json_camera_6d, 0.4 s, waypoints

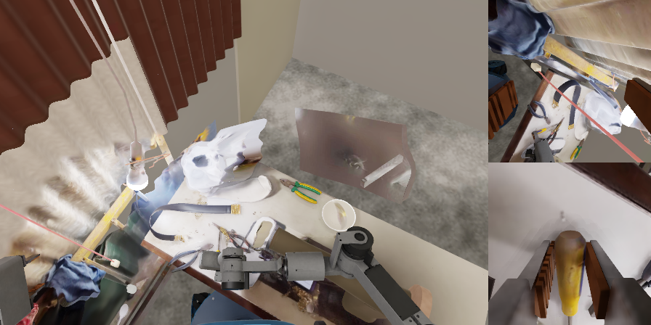R -93 358 1142, -22 40 89, -97 -16 -17, 18. L -508 269 810, 2 -11 99, -10 -99 -11, 68. Camera 1198, -2 -45 -89
{"right": {"position": [-0.093, 0.358, 1.142], "rotation": [-0.076, 0.903, -0.423, -0.973, -0.160, -0.165], "gripper": 0.018}, "left": {"position": [-0.508, 0.269, 0.810], "rotation": [-0.994, 0.101, 0.032, -0.104, -0.989, -0.105], "gripper": 0.068}}

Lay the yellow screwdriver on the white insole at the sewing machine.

{"right": {"position": [-0.093, 0.355, 1.137], "rotation": [-0.074, 0.902, -0.426, -0.973, -0.158, -0.166], "gripper": 0.000}, "left": {"position": [-0.508, 0.269, 0.810], "rotation": [-0.994, 0.101, 0.032, -0.103, -0.989, -0.106], "gripper": 0.068}}
